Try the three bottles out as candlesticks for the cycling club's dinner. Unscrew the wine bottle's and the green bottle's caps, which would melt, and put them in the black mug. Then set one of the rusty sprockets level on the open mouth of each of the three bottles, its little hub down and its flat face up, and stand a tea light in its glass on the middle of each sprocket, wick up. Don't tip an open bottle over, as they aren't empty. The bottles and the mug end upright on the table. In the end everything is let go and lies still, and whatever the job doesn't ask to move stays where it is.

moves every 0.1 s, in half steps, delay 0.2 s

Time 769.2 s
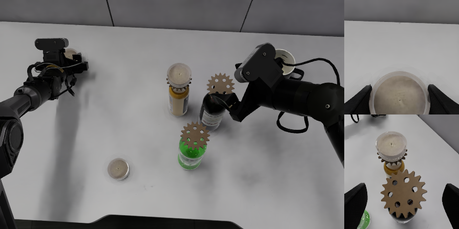C570 R531653321442566548564501577077 L426717375501565576600500498056

R499500506500500500460
R499502512500500500462
R498504520500500500475
R499512528500500500492
R497524532
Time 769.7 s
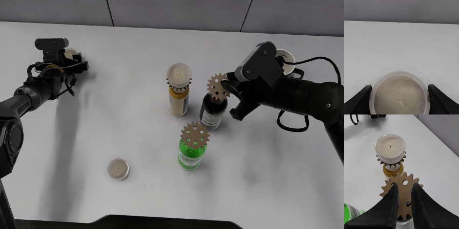C570 R531652322442565549564500577002 L426717375501565576600500499056

R495530535
R494538525498500500505
R495542514498500500505
R494538505
R494536499
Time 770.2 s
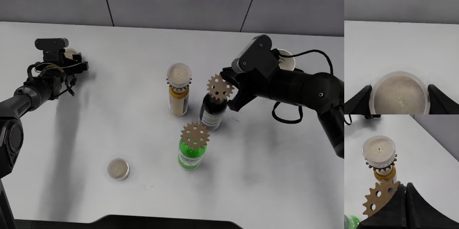C570 R530656328442564550565499576001 L426717375501565576600500499056

R496532496
R495530494494498499500
R495528494494496499500
R496522496494496499500
R496518496
